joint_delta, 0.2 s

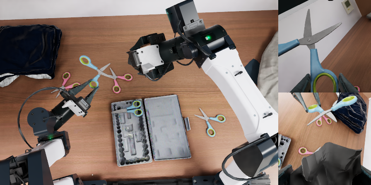R joints 24 102 106 -61 -39 -83, 350 24 308, 13 75 -65, 83 27 48, 68. L joints 12 84 14 75 60 27, 318 172 216, 68 -73 5, -61 -60 -52, 30. Camera 29 33 896, 36 -1 -93, -4 -100 0

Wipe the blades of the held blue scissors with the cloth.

R494536523507493495460 L500500500500500500470
